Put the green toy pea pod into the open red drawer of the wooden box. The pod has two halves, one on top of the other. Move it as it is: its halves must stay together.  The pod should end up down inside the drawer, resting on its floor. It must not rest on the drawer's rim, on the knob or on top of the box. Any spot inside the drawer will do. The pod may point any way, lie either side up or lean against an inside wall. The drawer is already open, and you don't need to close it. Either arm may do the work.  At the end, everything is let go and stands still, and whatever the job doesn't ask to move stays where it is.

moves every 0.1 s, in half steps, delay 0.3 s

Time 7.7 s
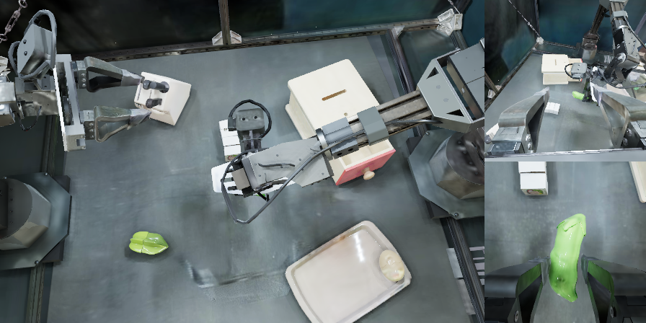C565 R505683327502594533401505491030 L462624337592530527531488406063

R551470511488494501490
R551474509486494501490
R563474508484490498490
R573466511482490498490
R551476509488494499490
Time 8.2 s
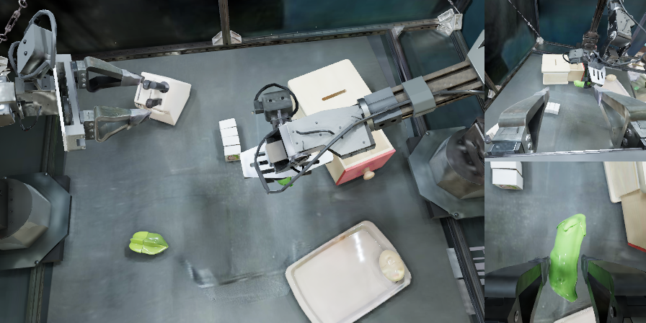C565 R518677329502597523401506484030 L462624337592530527531488406063

R553480509486494499490
R565482513484492496490
R579476518482490498490
R553484511486494499490
R553490511486494499490
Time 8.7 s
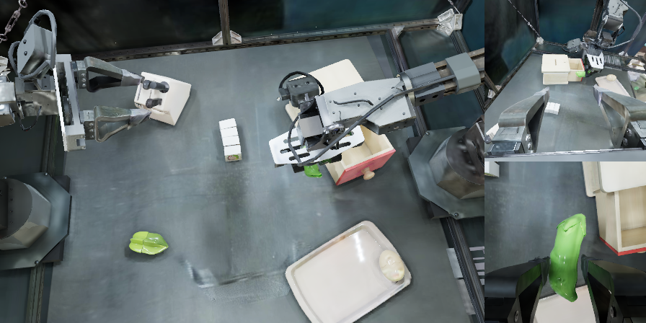C565 R530672331502599513403505477030 L462624337592530527531488406063

R565494515484492496490
R572492519482492496490
R555496514486494497490
R545500511488496497490
R541500508488494497490
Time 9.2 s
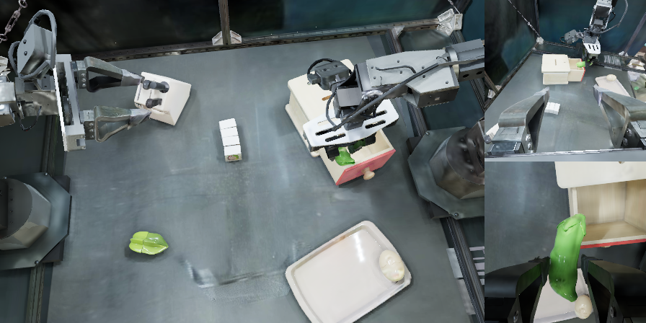C565 R545668335503600501405503470030 L462624337592530527531488406063

R539500510490496497490
R533502509490496497490
R525502507492496497490
R520502504492498499490
R516504504494498497490
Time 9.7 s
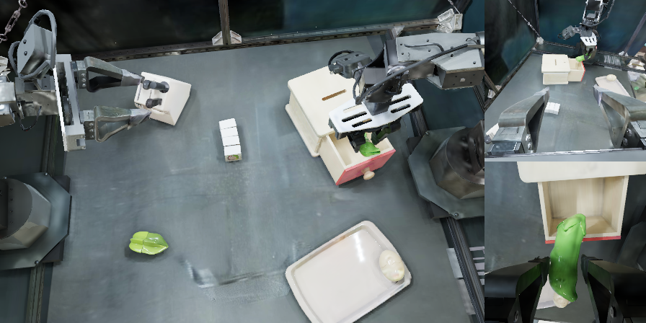C565 R554667337505600494406503467030 L462624337592530527531488406063

R514504503
R512504501496498498490
R512504501
R512502501494498499490
R510504501
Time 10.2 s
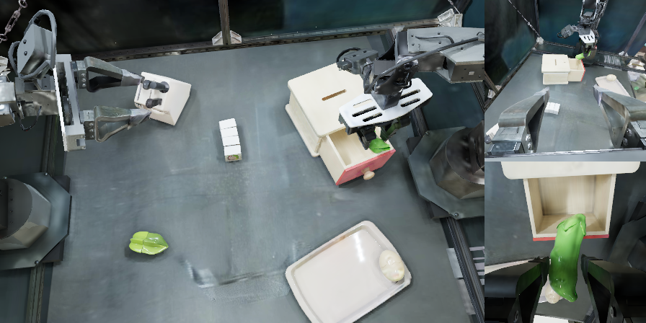C565 R558667339505599491406502465030 L462624337592530527531488406063

R506504501
R502504500
R500504498
R498504500
R498504500
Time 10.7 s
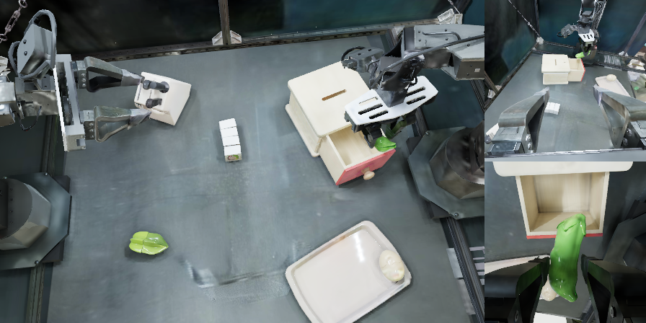C565 R560667339505599490407501464030 L462624337592530527531488406063

R498504498
R498504500
hold
hold
hold
hold
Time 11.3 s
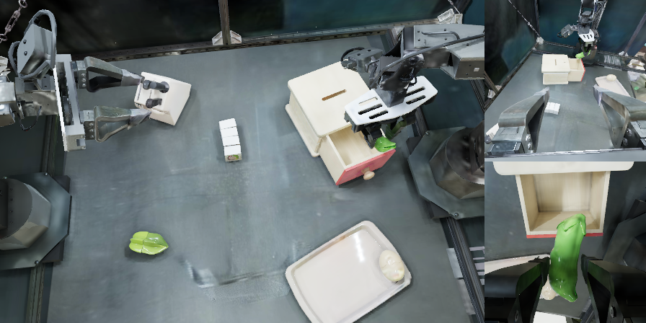C565 R560667339506599489407501464030 L462624337592530527531488406063

hold
R497518510
R494536519502498500490
R493554529504500500490
R491564531506500501490
R491568533506498499490
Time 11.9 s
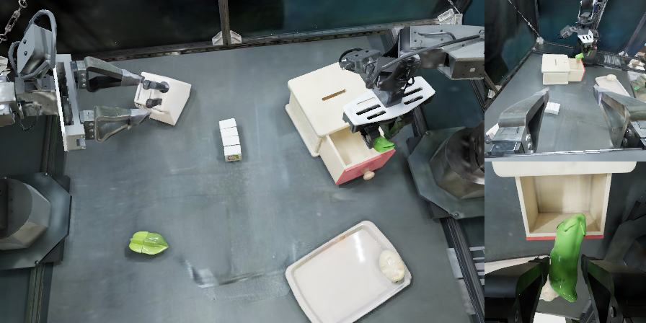C565 R560669340506599488407501464030 L462624337592530527531488406063

R491570533
R495572530506498499490
R495572528506498499490
R498562518506498499490
R501552512506498499490
